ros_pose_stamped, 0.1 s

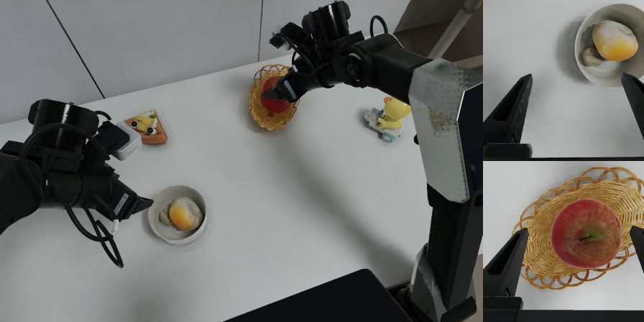R 488 -221 110, 58 33 -75, 49 -87 0, 85. L 324 113 145, 25 -34 -91, -81 -59 0, 75. Camera 67 3 663, 43 -14 -89, -31 -95 0
right_pose: {position: {x: 0.4879, y: -0.2207, z: 0.1104}, orientation: {x: -0.905, y: -0.237, z: -0.342, w: 0.091}}
right_gripper: {position: 0.0854}
left_pose: {position: {x: 0.3244, y: 0.1133, z: 0.1454}, orientation: {x: 0.870, y: -0.444, z: 0.191, w: 0.096}}
left_gripper: {position: 0.0746}

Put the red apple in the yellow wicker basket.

right_pose: {position: {x: 0.4781, y: -0.2252, z: 0.1389}, orientation: {x: -0.893, y: -0.233, z: -0.372, w: 0.097}}
right_gripper: {position: 0.0859}
left_pose: {position: {x: 0.3243, y: 0.1131, z: 0.1456}, orientation: {x: 0.870, y: -0.445, z: 0.191, w: 0.096}}
left_gripper: {position: 0.0749}
